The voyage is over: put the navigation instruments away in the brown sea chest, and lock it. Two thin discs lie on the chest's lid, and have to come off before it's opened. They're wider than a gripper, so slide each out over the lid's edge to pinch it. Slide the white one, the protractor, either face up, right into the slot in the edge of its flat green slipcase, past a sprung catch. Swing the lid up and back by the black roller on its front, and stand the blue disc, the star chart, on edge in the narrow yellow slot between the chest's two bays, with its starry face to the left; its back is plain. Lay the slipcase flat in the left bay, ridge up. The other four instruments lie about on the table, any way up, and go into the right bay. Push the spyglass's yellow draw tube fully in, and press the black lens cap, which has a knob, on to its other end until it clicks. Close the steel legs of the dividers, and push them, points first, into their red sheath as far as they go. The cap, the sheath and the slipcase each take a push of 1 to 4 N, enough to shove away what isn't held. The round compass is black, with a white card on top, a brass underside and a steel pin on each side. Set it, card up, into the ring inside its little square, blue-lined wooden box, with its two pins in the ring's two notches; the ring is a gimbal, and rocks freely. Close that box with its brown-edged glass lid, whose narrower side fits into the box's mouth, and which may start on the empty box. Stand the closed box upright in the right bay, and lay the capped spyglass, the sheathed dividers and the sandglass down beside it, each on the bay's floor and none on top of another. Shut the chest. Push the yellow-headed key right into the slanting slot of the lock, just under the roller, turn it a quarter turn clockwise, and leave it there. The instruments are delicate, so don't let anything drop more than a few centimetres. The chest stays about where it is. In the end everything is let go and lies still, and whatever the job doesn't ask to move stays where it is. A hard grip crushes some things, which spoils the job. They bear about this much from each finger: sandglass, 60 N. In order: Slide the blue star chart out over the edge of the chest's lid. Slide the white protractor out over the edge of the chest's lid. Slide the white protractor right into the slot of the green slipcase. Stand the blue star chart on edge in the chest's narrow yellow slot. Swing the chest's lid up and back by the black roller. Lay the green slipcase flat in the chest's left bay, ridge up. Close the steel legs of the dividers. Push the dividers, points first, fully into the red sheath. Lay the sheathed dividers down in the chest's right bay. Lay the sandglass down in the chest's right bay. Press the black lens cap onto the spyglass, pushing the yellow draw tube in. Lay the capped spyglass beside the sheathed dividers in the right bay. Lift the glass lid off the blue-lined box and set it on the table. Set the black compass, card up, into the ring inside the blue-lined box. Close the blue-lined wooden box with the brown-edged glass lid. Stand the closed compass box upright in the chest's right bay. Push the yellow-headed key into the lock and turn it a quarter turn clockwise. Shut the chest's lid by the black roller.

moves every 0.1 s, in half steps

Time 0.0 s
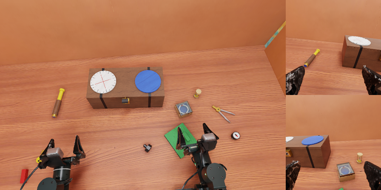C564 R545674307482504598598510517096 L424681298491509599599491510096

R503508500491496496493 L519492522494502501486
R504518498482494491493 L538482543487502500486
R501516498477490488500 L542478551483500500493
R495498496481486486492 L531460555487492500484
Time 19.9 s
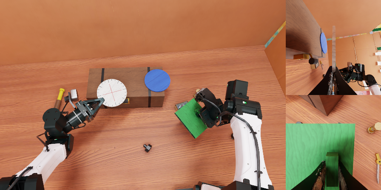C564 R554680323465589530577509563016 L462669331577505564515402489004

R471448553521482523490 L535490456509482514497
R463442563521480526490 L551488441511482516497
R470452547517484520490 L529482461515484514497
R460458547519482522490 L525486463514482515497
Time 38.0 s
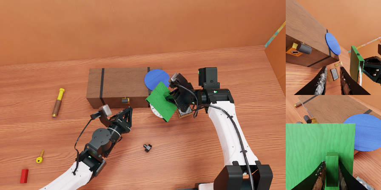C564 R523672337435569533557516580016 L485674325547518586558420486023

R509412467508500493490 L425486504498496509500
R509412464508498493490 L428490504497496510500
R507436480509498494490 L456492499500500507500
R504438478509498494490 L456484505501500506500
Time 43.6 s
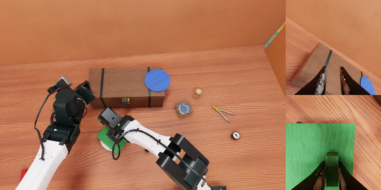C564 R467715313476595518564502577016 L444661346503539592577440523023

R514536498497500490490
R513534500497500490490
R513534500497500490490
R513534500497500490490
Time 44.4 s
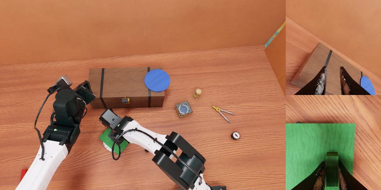C564 R469720313480596517564500577016 L444661346503539592577440523023

hold
hold
R499498502500500500524
R499498502500500500524
R499498502500500500518
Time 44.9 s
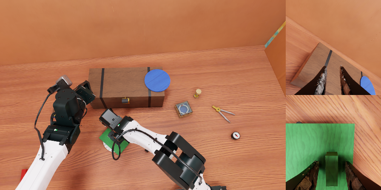C564 R469720313480596517564499577038 L444661346503539592577440523023

hold
R497498500
R496498502
R502468504 L507504498499502502500
R506438505503500502500 L512508494496504505500
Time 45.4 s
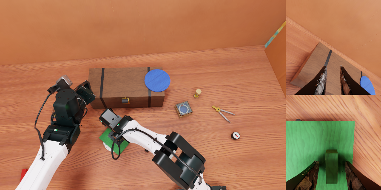C564 R470719312483597515564499577038 L445661346503539592577441522023

R506412509506498505500 L518512493497504508500
R498414513510498507500 L512510494497502508500
R513406527519494512500 L508512493498502509506
R536408532524492511500 L505516494497500510506
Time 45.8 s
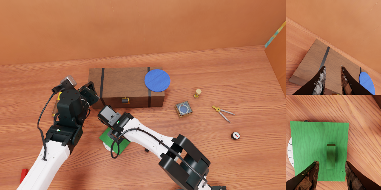C564 R471710313482597518562497578038 L448661346506540592579442520028

R559410531525488506500 L507520490496500512500
R554432521520490503500 L504520491496500512500
R557444517520486500500 L503524490493500512500
R566450514521484498500 L504528488493500512500
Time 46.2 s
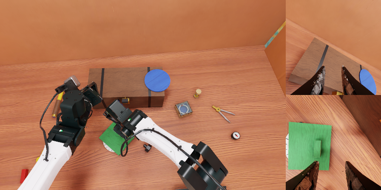C564 R477700317478594526559491580038 L450662345507540591582445518029

R577440520526484499500 L507530488494500515500
R554446518522488501500 L503528490494498511500
R553448519524484501500 L501532488493498512507
R560454520527480500500 L505538486492500514507
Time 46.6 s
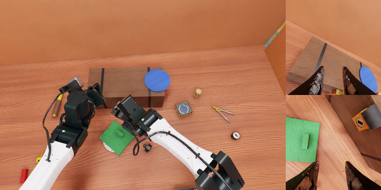C564 R486692321476590536552481583038 L454662344507541591584449516034

R568456518528480499500 L506540485491500516500
R571448522533478499500 L508544483490500517500
R571448522536474499500 L508546483490500517500
R559462514530476497500 L505544484491500516500
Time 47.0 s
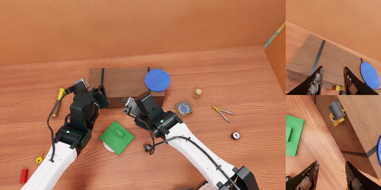C564 R497684327473583549546466582038 L457664343508542590587453514035

R559464514532472497500 L505546484490500517506
R558466516534468498500 L509546482488500519506
R547476507524474498500 L504542485490500517500
R541476505528472499500 L504542485491500518500
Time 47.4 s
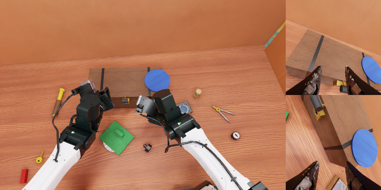C564 R506679331470575559538453580038 L460667341508545589590458513041

R542476511532466501500 L505542484491500518500
R555476516537464500500 L513546480490502520507
R551474515541460498500 L514548478489502522507
R543482509541458498500 L513548480489502522506
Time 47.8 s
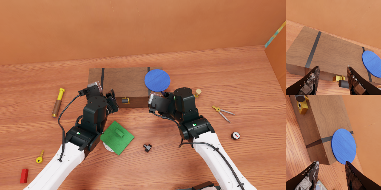C564 R517674339461560570528435571038 L465670339508548588593466510048

R537488507541456498500 L512548481491500523500
R531492505541456498500 L510544480491500523500
R526496505541454498500 L510544480491500523500
R522508504538454499500 L509540482492502521505
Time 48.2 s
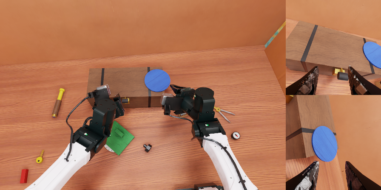C564 R526670345451541577517418554038 L470674337507551586596474508051

R518522503537454497500 L510538483493502522505
R513532500534454498496 L510536483493502522500
R510532497536454499500 L512536484493502522500
R505538496536456499500 L511534486493502522500
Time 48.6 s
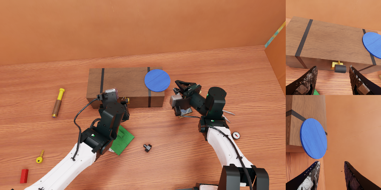C564 R531671350440526576507407537035 L474678334507554584598481504054

R502544497534456501500 L512530487493502522500
R493558492530458500500 L512524487494500521500
R490564490526462502500 L512514491498500519500
R486554485518468503500 L505506496502498514500
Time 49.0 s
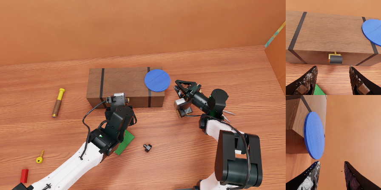C564 R532679354427508568501401512035 L478683331505558581600491501054

R488548483510474503500 L501504498502498511500
R491532486509478502500 L498504499500498510500
R493524490509482502500 L498502499500498510500
R495516494509486502500 L497502500501498508500
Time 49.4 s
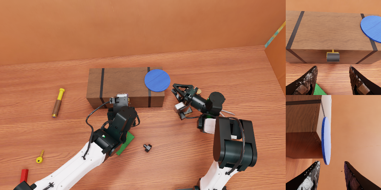C564 R531685354421504561500400506035 L480684331504559581600495499054

R496514495509488502500 L497502500501496508500
R499514494506490502500 L496502499501496508500
R498514496505490504500 L497502500501498508500
R498514496505490504500 L496500499502498507500
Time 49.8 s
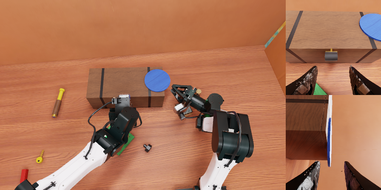C564 R530687355419500558499400498035 L481684330503559580600497499054

R499510494499492504500 L494500501501496506500
R502506491495494504500 L492500501501496506500
R502498491496496502500 L490500503502496504500
R502496491496496502500 L490500503502496504500
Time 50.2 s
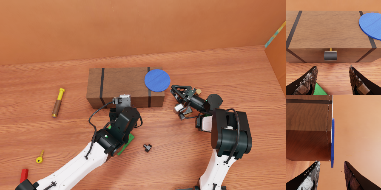C564 R530689355418499557499400498035 L481685330503560580600497498054

R503496492 L490500503502496504500
R503494492 L492500501
R502494494 L494500501
R501494496 L496502502
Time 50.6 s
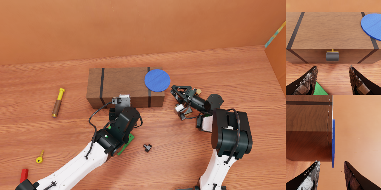C564 R530689354417500556500400499035 L480684330501559581600499500054

R501494496
R501494498
R501494498
R500494497
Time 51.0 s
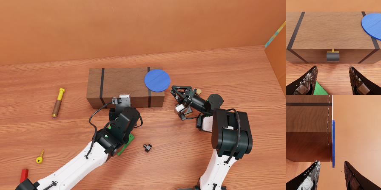C564 R530689354417500556500400500035 L480685330500559581600499500054

R500494497
R501494498
hold
hold
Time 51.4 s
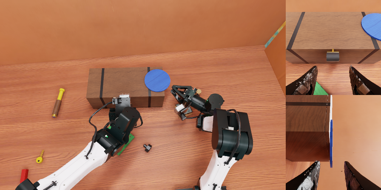C564 R530688354417499556500400499035 L480684330501559581600499500054

hold
hold
R486504505 L498510513
R474504511 L495518526
R469504515 L495524531
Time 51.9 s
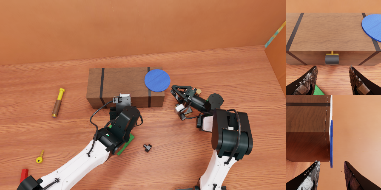C564 R529689354417500555500400500035 L480686333500558581600499500054

R472502514 L493518522
R478502519 L500510520498500499500
R482502521 L503504520
R481502523 L503504522
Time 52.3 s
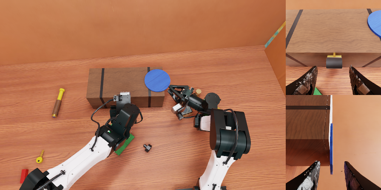C564 R527688355416500555500400500035 L479690336498559580600501501054

R481504523 L501502523
R482506524 L502498521
R482508524 L502500521
R482510521 L503500520
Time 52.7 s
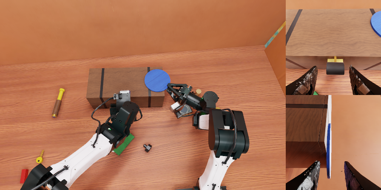C564 R525687356416499555500400499035 L479691338498559581600501502054

R486514519 L504498515
R488516516 L504494511
R491516516 L504490508
R490516513 L504490508
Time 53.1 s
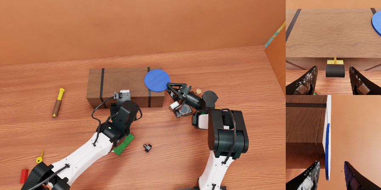C564 R524687357417499555500400499035 L479692339498559580600501501054

R490516513 L504490508
R490516513 L504492508
R493518512 L502494507
R497514508
